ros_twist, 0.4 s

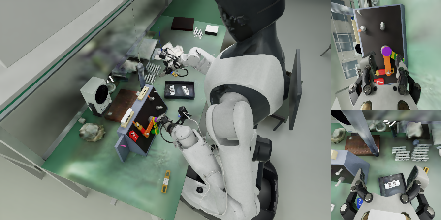R 463 -228 207, 81 16 -56, 17 -98 -3, 120. L 302 104 152, 71 -49 -50, -55 6 -83, 53. Camera 48 628 995, 26 -56 -79, -91 -41 0

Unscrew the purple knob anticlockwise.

right_twist: {linear: {x: 0.000, y: 0.000, z: 0.000}, angular: {x: 0.00, y: 0.00, z: 0.00}}
right_gripper: {position: 0.120}
left_twist: {linear: {x: -0.005, y: -0.025, z: -0.007}, angular: {x: 0.07, y: -0.07, z: -0.10}}
left_gripper: {position: 0.052}
